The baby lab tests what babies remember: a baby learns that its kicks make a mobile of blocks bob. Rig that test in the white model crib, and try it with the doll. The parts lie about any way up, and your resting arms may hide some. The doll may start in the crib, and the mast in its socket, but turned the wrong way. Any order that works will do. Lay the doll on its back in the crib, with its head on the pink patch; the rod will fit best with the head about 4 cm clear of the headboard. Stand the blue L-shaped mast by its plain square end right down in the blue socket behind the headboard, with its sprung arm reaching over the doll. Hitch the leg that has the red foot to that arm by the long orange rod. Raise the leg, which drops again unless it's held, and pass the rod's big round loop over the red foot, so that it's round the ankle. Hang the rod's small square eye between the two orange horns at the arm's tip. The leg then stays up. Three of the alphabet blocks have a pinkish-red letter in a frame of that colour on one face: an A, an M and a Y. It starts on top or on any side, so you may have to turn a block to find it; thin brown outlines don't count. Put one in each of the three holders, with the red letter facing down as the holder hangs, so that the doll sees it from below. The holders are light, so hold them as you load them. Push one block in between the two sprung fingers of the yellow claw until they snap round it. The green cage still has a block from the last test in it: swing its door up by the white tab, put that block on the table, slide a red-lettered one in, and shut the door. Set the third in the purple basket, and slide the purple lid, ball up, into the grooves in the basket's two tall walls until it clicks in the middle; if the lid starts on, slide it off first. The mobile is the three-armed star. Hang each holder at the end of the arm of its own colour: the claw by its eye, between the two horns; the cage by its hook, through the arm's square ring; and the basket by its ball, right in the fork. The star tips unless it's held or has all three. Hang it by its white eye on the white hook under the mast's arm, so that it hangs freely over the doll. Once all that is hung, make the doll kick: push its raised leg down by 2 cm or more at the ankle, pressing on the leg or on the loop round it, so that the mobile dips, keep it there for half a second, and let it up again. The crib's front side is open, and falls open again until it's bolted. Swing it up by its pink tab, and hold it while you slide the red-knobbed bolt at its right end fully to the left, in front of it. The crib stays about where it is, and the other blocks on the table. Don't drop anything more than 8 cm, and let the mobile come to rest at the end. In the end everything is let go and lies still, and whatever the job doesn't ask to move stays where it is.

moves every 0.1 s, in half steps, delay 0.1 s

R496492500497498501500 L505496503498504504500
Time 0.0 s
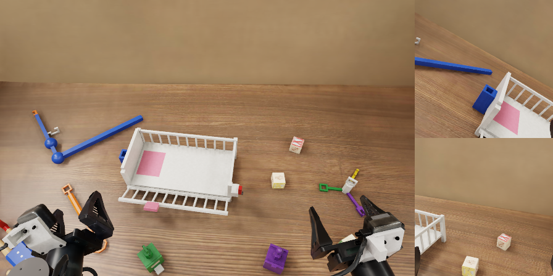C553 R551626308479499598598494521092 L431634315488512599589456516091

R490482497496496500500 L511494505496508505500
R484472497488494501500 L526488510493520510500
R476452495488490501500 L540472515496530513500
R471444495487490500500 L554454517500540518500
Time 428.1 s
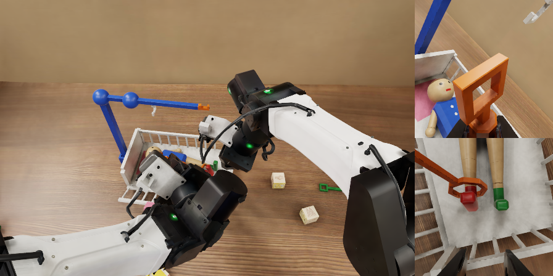C553 R507649346467593515540499592026 L475631337461522590570444544013

R577480520508530493500
R568484515507528495500
R549486522507520503500
R528488525506514514500
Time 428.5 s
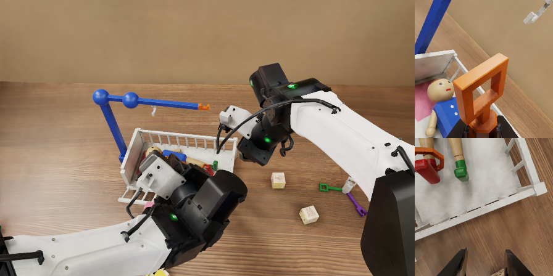C553 R516646350470593523551495586026 L475631337461522590570444544013

R505484522505502527500
R485480517504494538500
R467476513506484543500
R460474509507480546500
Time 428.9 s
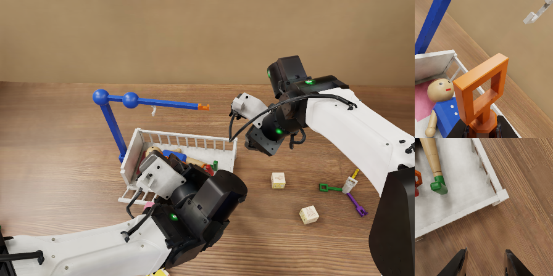C553 R516642357454584530553499585026 L475631337461522590570444544013

R462474506507476546500
R462476504507474546500
R466478501508472544500
R469480500508470544500
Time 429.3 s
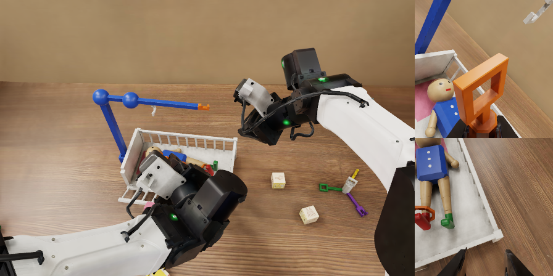C553 R512634361434568531544502590026 L475631337461522590570444544013

R473480496509470542500
R475478497509470542500
R479472492511468541500
R482470491511468541500
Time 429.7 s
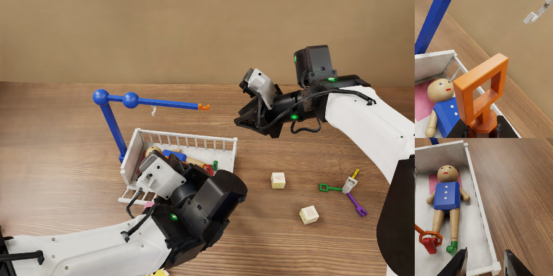C553 R510629362420553527533503594026 L475631337461522590570444544013

R488464492516468541500
R494458490518468540500
R496452485522466542500
R500446482524466543500
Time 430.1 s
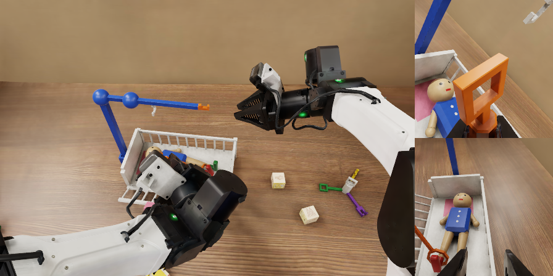C553 R510621362407531519518496598026 L475631337461522590570444544013

R499462484516474530500
R496482485506482519500
R495498493502490510500
R496504498500494504500
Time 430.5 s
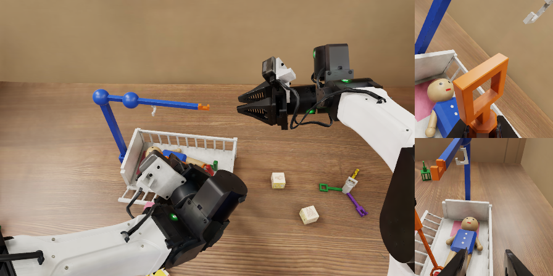C553 R510616360403521513511493599026 L475631337461522590570444544013

R497508501
R497508501
R497510501
R497506501
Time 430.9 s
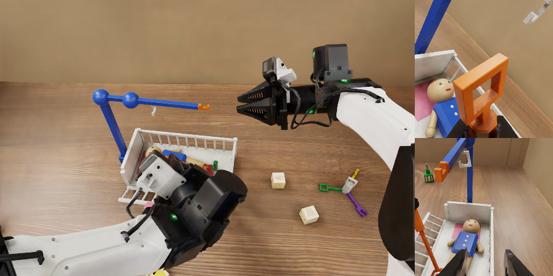C553 R510617361403520512510493599026 L475631337461522590570444544013

hold
hold
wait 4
L508488511497502505490
L516476521495502511490
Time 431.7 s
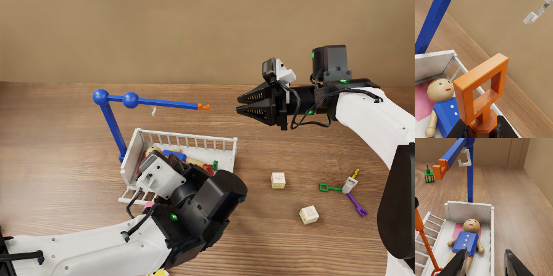C553 R510617361403520511510493599026 L475630337461522590570444544013

L527470531489506523490
L531470533483508534490
L538476532480510541490
L544478528480510546490
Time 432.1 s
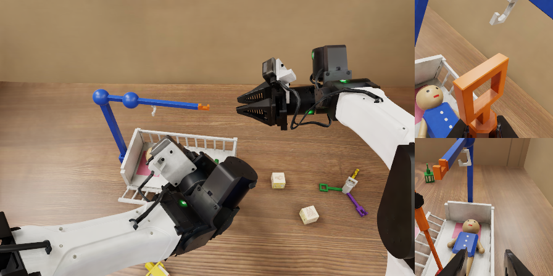C553 R510617361403520511510493599026 L480626342461522589578457545013

L546482529480508546490
L543482525479506548490
L542486527481502549490
L542486527483502549490
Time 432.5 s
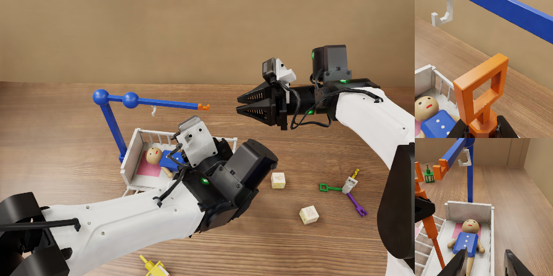C553 R510617361403520511510493599026 L489624348459524588588485545013

L538490527485500548490
L533488523489498546490
L523488518493498537490
L518478513494498535490
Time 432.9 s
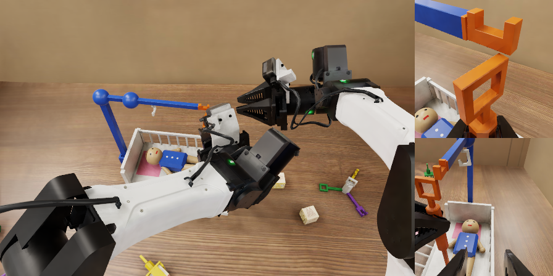C553 R510617361403520511510493599026 L494625352456523587590504544013

L512464512493496537490
L501458507493496532490
L490454502496494527490
L486460497499494520490
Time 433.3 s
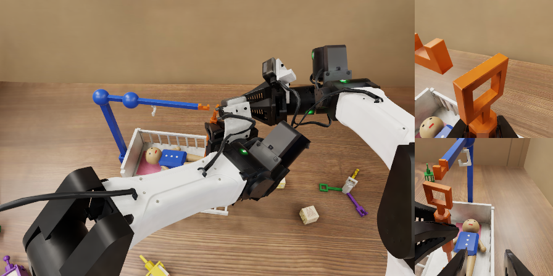C553 R510617361403520511510493599026 L496622354454523586588520542013

L487468498505494513490
L489474499506494510490
L489476499506494510490
L489476499507494508490
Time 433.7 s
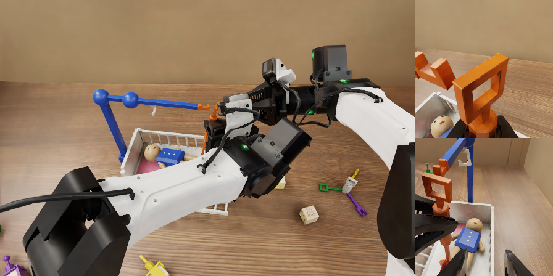C553 R510617361403520511510493599026 L496621354453523585588522542013

L492476498507494508490
L492478498506494505490
L494482499505496504490
L496492500
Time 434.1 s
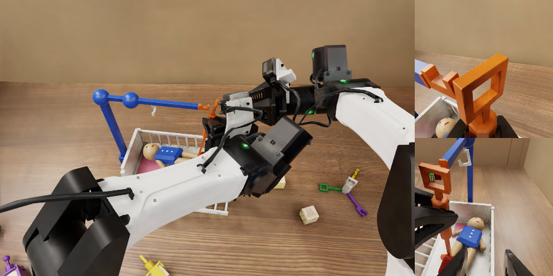C553 R510617361403520511510493599026 L495619354451519585586523545013

hold
hold
hold
L503504499
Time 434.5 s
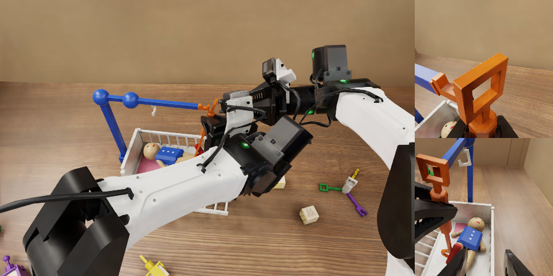C553 R510617361403520511510493599026 L494618353450518585585525546013

L503504499
L502504501
hold
L502504501
L503504499
L503504499
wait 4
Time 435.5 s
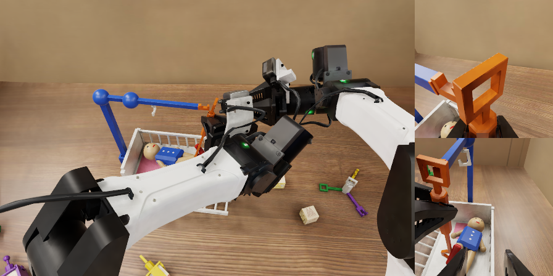C553 R510617361403520511510493599026 L495618353450518585586525545013

hold
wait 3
L496504500
L491508500499500497490
L491510500
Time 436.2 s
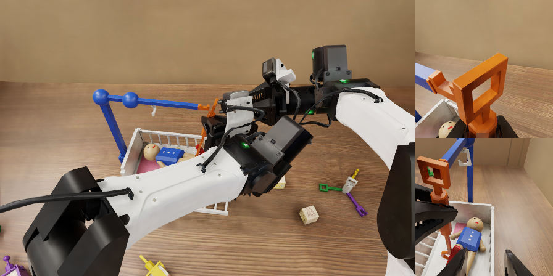C553 R510617361403520511510493599026 L495618354451519585586524545013

L492508498
L490508497
L490506497
L490506497
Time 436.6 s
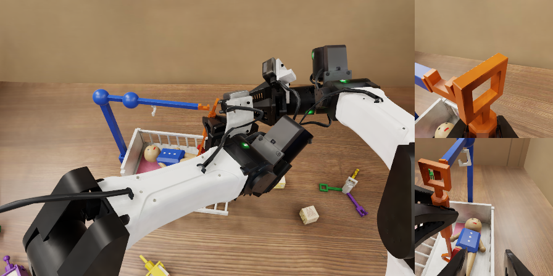C553 R510617361403520511510493599026 L495619354451519585587523544013

L490506497
L490504497
L492502498
L494498499
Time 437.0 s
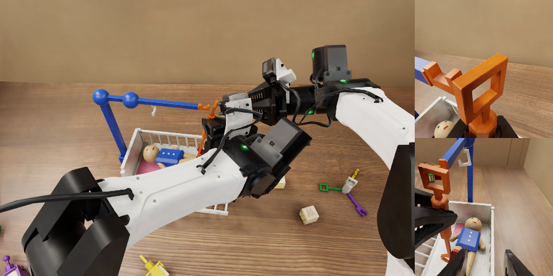C553 R510617361403520511510493599026 L495620353451520585587523544013

L496498500
L496498500
hold
hold
hold
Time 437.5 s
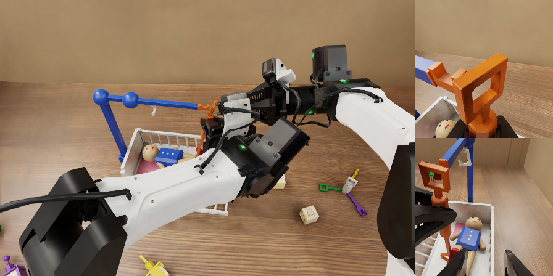C553 R510617361403520511510493599026 L494620353451520585587523544013

hold
L505494498502500501490
L512488494504502502490
L510488494
L510490494
L507490495
L507490495
